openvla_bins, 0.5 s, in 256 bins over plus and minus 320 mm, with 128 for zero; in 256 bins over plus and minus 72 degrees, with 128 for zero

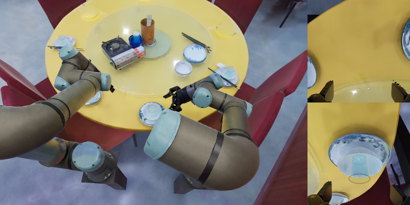R 58 11 981, -72 35 61, -2 85 -52, 87. L -258 -81 1019, 34 42 84, -77 -38 51, 87. Camera 979, 1 -52 -86

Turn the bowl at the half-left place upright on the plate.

128 128 128 128 128 128 254 78 125 142 119 95 130 255
